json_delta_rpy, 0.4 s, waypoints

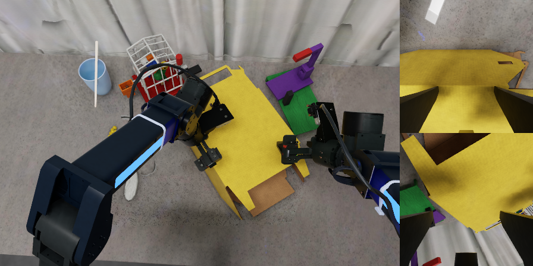R 395 -206 195, 48 38 -79, -15 92 35, 83. L 419 15 137, 13 -22 -97, 86 51 0, 84. Camera 138 -3 873, 39 2 -92, 2 -100 -2

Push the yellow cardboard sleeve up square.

{"right": {"position": {"x": -32.9, "y": 28.4, "z": -23.7}, "rotation": {"roll": -9.9, "pitch": -12.6, "yaw": 11.5}, "grip": 1.00}, "left": {"position": {"x": -12.4, "y": 5.7, "z": -14.9}, "rotation": {"roll": 2.0, "pitch": 3.0, "yaw": 0.1}}}
